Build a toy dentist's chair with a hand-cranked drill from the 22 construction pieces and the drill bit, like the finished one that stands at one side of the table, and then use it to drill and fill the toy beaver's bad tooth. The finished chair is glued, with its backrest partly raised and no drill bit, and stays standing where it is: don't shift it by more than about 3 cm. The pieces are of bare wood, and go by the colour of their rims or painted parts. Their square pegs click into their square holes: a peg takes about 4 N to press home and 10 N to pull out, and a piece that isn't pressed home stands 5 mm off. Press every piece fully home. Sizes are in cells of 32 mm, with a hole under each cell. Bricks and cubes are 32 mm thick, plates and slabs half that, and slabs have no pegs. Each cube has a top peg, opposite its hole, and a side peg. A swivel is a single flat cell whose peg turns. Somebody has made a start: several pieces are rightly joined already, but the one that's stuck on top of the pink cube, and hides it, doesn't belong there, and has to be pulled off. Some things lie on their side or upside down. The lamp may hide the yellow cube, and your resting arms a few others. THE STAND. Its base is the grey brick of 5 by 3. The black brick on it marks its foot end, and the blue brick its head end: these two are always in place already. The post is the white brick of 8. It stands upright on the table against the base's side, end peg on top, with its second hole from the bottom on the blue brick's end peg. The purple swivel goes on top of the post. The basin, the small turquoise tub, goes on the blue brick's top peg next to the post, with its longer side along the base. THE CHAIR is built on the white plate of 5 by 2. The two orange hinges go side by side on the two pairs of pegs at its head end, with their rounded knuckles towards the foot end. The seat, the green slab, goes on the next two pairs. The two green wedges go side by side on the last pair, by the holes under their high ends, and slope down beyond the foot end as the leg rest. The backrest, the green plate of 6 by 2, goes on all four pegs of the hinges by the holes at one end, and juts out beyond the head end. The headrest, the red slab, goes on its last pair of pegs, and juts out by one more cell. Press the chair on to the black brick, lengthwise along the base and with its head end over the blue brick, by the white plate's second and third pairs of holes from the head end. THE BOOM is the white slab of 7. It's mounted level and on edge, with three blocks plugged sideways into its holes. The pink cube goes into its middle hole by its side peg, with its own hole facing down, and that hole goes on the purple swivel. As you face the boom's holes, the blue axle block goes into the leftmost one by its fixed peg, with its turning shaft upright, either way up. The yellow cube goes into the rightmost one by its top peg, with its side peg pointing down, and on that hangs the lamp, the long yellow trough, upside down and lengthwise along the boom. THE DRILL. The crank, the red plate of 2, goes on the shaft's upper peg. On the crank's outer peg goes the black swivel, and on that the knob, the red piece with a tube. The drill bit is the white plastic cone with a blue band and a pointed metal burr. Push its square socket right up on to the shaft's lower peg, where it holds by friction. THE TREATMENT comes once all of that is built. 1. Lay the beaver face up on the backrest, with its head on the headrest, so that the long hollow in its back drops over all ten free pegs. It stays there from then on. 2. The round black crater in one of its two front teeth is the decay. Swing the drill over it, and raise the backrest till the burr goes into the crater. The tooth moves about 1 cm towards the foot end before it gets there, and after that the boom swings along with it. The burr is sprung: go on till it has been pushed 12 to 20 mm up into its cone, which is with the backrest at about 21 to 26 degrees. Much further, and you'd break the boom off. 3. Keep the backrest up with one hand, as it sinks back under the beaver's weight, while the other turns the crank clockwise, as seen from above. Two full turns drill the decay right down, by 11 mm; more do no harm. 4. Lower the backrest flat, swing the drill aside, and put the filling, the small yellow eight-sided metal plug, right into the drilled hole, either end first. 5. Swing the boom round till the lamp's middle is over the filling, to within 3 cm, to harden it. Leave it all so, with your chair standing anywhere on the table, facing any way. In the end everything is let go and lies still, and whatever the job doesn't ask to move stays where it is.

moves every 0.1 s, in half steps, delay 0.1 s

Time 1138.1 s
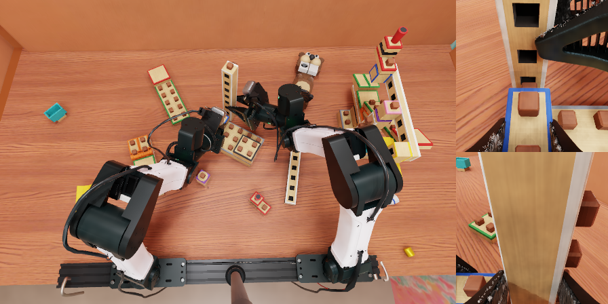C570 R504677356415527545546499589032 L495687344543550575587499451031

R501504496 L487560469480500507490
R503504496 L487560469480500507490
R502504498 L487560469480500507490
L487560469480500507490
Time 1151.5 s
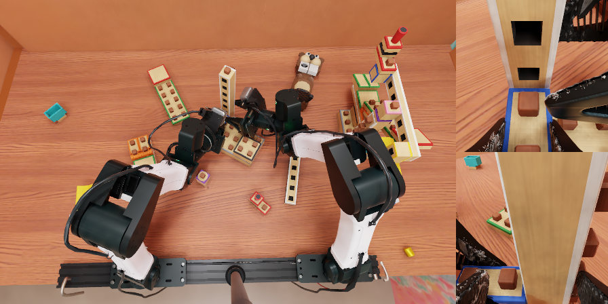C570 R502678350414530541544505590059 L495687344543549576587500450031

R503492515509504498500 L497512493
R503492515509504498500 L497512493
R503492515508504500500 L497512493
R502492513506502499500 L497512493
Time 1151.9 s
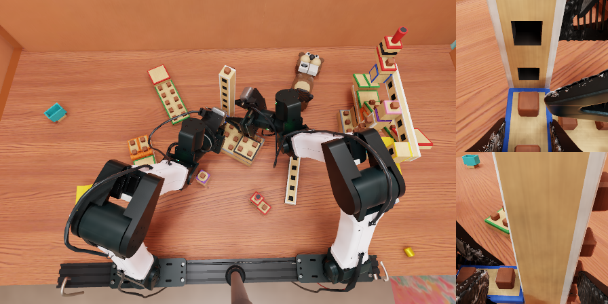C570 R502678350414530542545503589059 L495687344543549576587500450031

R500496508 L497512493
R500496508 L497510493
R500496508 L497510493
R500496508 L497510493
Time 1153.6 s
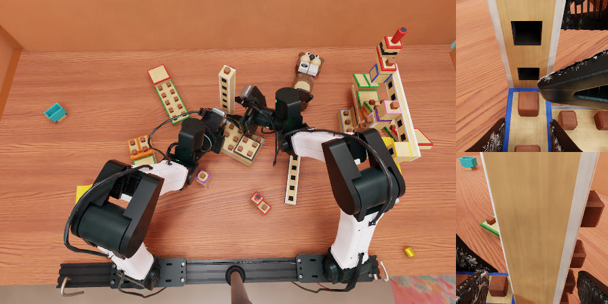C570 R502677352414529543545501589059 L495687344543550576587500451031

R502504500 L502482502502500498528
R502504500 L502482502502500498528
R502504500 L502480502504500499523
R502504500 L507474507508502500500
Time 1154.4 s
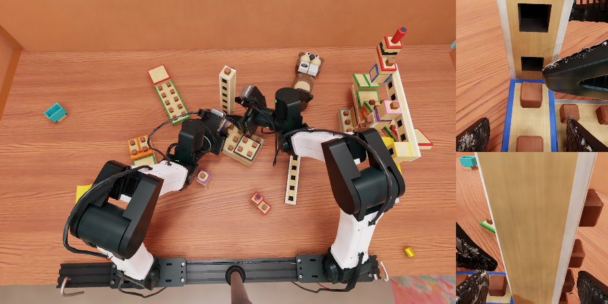C570 R502677352414529543545501589059 L495688343542552575588498452058

L507474507508504500500
L507474507508504500500
L507474507508504500500
L507474507508504500500
L507474507508504500500
L507474507508504500500
L507474507508504500500
L507474507508504500500
L505476507508502500500
L503476507506500499500
L503480507
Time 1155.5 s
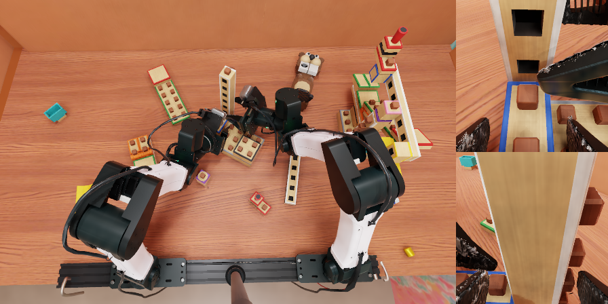C570 R502677352415529543545501589059 L495687343543551574587499451058

L503484507
L501488506
L501488506
L503488507
L501488506
L503488507
L503488507
L501488506
L503488507
L503488507
L503488507
L501488506
R507498497 L500486502
R513496494 L498482498
R528490483 L489474482
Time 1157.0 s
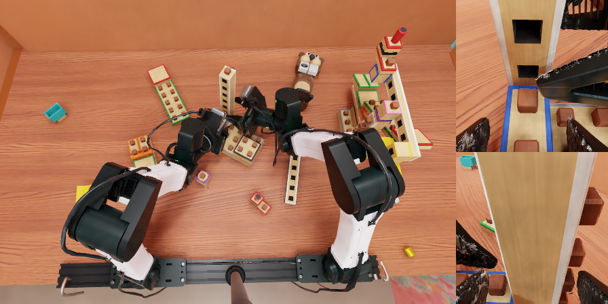C570 R502677352415529543545501589059 L495686343543550575587499451058

R544482474 L482470466
R555462457498502500500 L476468445498500502500
R555434447498504500500 L476464434493498503500
R537432454 L481470450
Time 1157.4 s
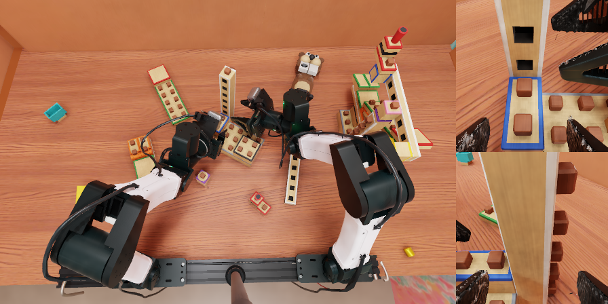C570 R508677349416532545548503588059 L493681336543552574587499450058

R532432451500504500500 L485472448496498501493
R533444441494508497500 L486484434489496504493
R536442438493512497500 L485488426487496506500
R540438440494516497500 L481482429491494504500
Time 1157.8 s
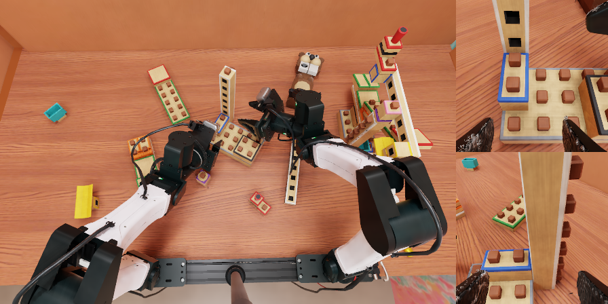C570 R513667342418534546550505586059 L490676325543556570586498449052

R544446437493518497500 L474488430491490504500
R547460436489520496500 L471498427489490506500
R552466439487524493500 L469502429489488506500
R556472441487528493500 L467508429488488508500
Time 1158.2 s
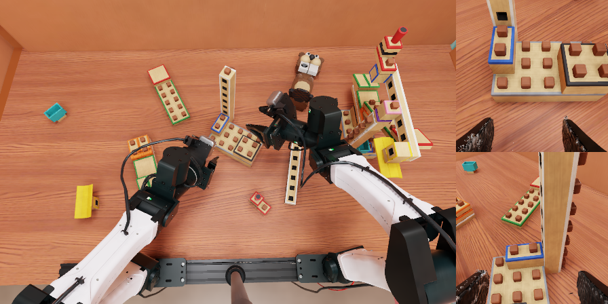C570 R519657332423538551557507582059 L487673311542562567586498449052

R554480451487528493500 L467510437491488506500
R560486450485532491500 L466514443491488506500
R567494445481536490500 L466518445491488506500
R559498454485532491500 L471520458493490507500
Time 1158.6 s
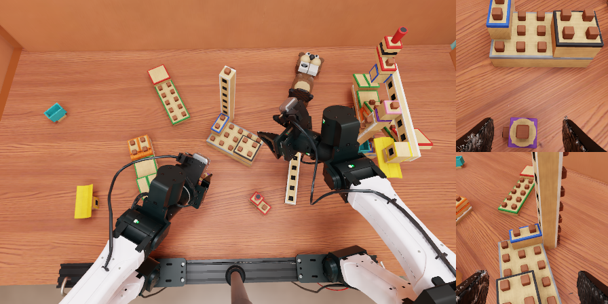C570 R526652323432546557568510573059 L483673299538567563587498450052

R559498454487534492500 L477520473495490505500
R565510447484534489500 L479522480493490505500
R563508447485532491500 L479526480493492507500
R563508445490532490500 L485526491493492505500
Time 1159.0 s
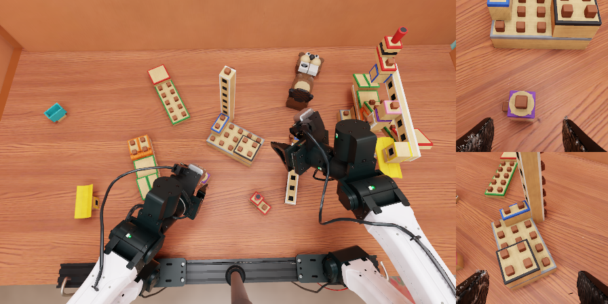C570 R535650315444555562579510561059 L480675293537569563587498451052

R564518439486534489500 L492526500495492505500
R564520439486534489500 L495524505495492503500
R566522439488534490500 L495526505495492503500
R567526435488534490500 L493524505495492503500
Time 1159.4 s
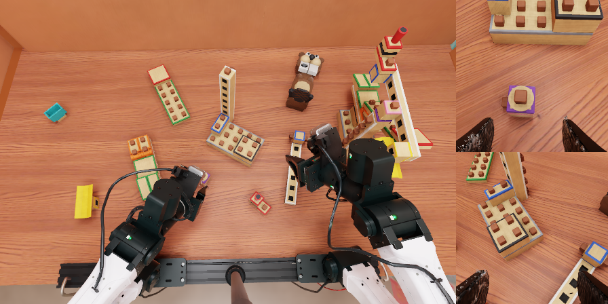C570 R544650305457562566587509548059 L480676293536569563587498451052

R565528435488532488500 L493520505495492505500
R562528438488530488500 L491518504497494506500
R557530444490528490500 L491514504497494504500
R552526449492526490500 L491512504497494504500
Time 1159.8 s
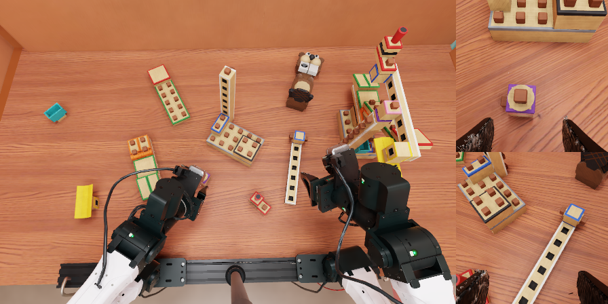C570 R552651294470568567593506536059 L480677293536570562587498451052

R540524463495520493500 L491514502497492504500
R534524470495518493500 L491514502497492504500
R530526471493516495500 L491514502497492504500
R528528471493514495500 L491514502497494504500
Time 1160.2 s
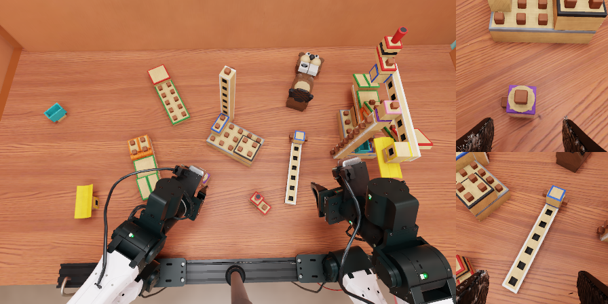C570 R558652288479570568596502527059 L480677293536570562587499451052

R523524474494512497500 L491514502497494504500
R521524475494512497500 L491514502497494504500
R518524479494510497500 L491514502497494504500
R518524479494510497500 L491514502497494504500
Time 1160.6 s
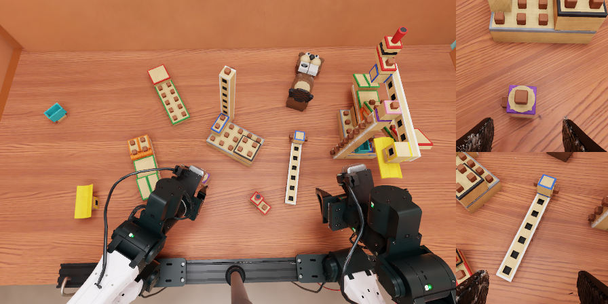C570 R561653285483571568597501523059 L480677293536569562587499452052

R516524479494508497500 L491514502497494504500
R516522481496508497500 L491514502497494504500
R511522486496506499500 L491514502497494504500
R508522489496506499500 L492512500498494502500
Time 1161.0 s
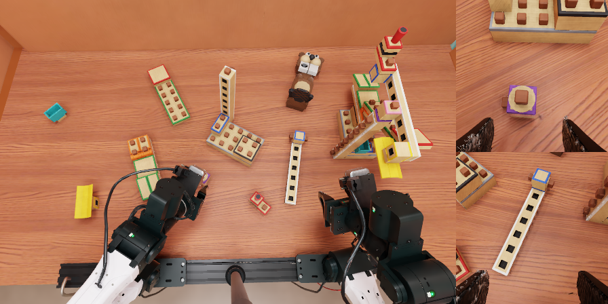C570 R562654283486572568598500521059 L480678294535570562588499452052

R508522489496506499500 L494506501
R508522491496506499500 L498502502
R506522491496504501500
R504522491
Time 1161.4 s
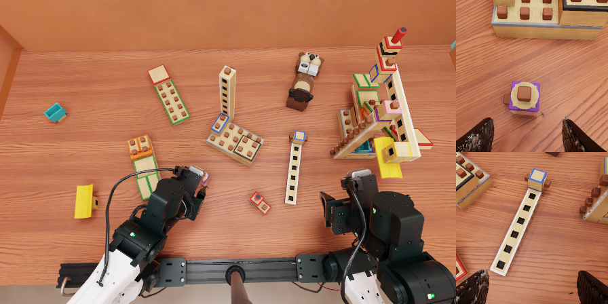C570 R563654283487572568598499519059 L480679294534570562588499453052

R502522490
R504520491
R504520491
R502520490
R500520490
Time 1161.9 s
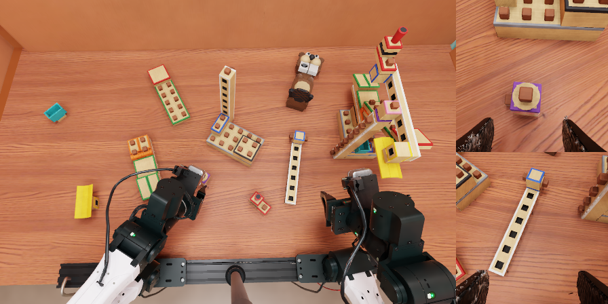C570 R563654283488572568598499518059 L479679294533570563589499454052

R500520490
R500520490
R500520490
R500520490
R500516492
R499510496
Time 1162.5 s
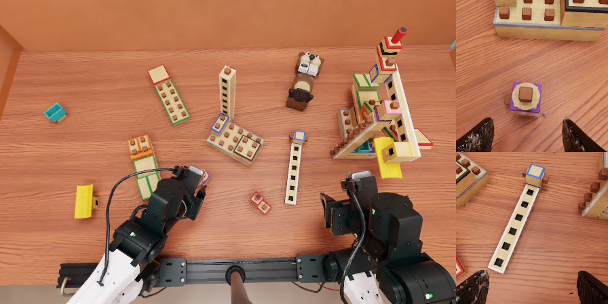C570 R563656282488573568598499518059 L479679294533570563589499454052

R498506498
R498504498
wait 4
L496498497498502502500
L493496497498506502500
L489490494500512500500
L489480496502518498500
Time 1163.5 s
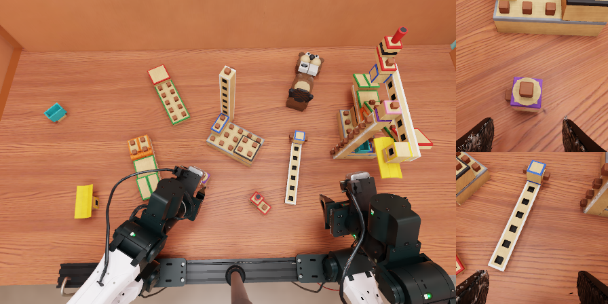C570 R563656281488573567598500518059 L478680293532572561589499454052

L498486500504518499500
L511488506505518497500
L513490508505514497500
L509496506502510498500
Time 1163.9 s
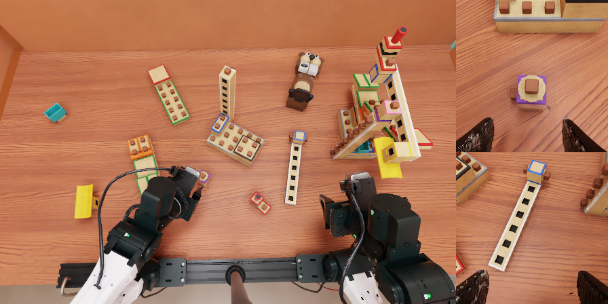C570 R563657281488573567598500518059 L477679293536571560586500449052

L507496505502506498500
L506496503
L504496501
L502496500
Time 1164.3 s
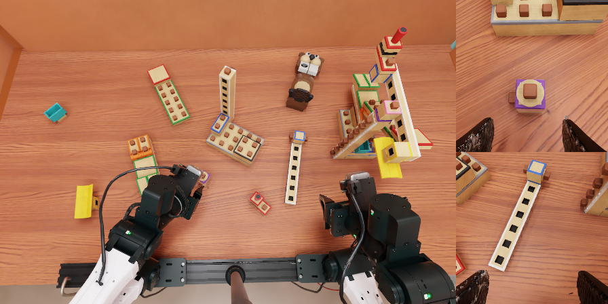C570 R563657281488573567598500518059 L478679294537571560585500448052

L502496500
L502496500
L502496500
L502496500
L502496500
L502496500
L502496500
L502496500
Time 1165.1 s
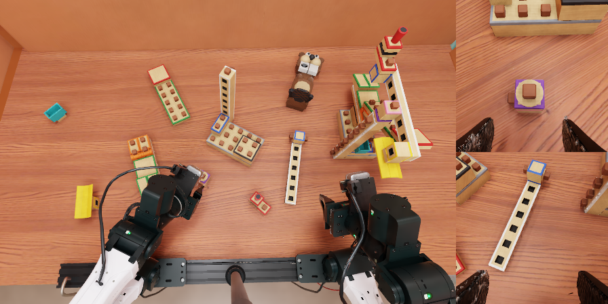C570 R563657281488573567598500518059 L478679294537571560585500447052

hold
hold
hold
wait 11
L508518510498498500518
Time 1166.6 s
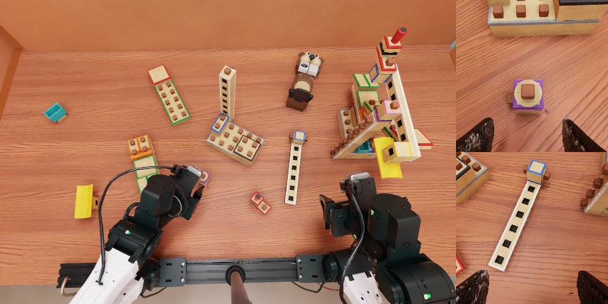C570 R563657281488573567598500518059 L478679294538571560584500446052

L515536517494496499518
L512544512492494499508
L509552506489494502500
L509550504491496502500
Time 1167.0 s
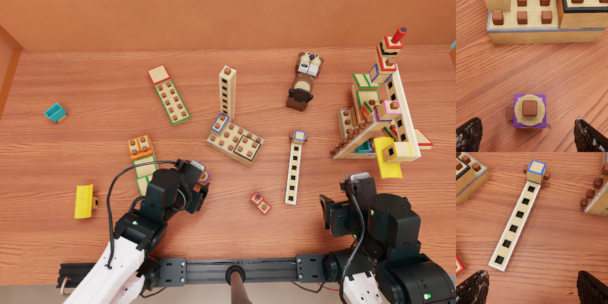C570 R563657281488573567598500518059 L480681298538570560585499447069

L506542503493496503500
L502542498493496503500
L504534501496496501500
L504534501495496503500
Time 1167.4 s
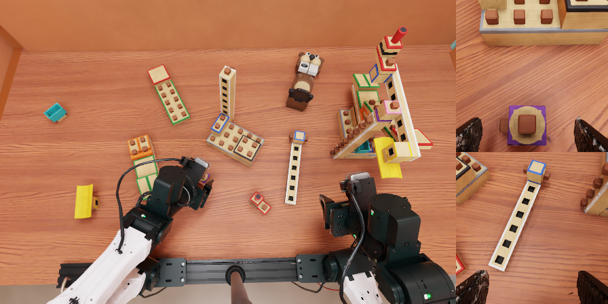C570 R563657281488573567598500518059 L482685301539570560585498447069

L500536498493496503500
L499530494495496503500
L499526496495496503500
L500524500498496502500
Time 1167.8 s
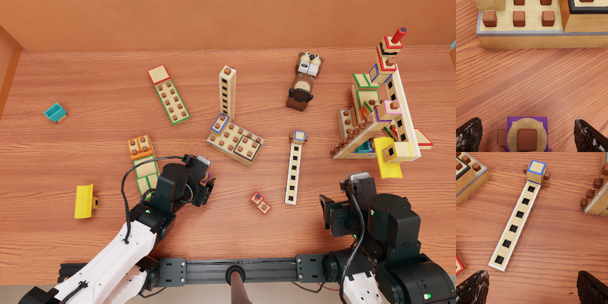C570 R563657281488573567598500518059 L483687303539570560585497447069

L500524500
L499522496
L496520491495496503500
L496518491495496503500
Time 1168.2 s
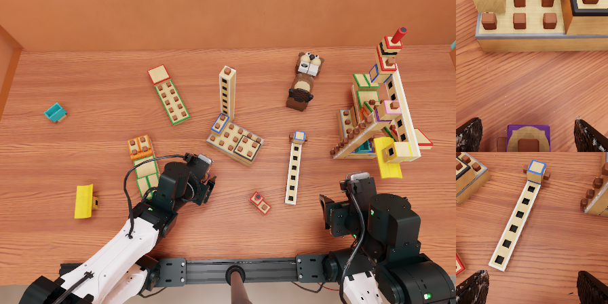C570 R563657281488573567598500518059 L484688304539570560585498447069

L496516491
L496516491
L498516491
L498516491
L496516491
L498516491
L498514491
L498514491
L498514491
L498514491
L498514491
L496514491
L495514493
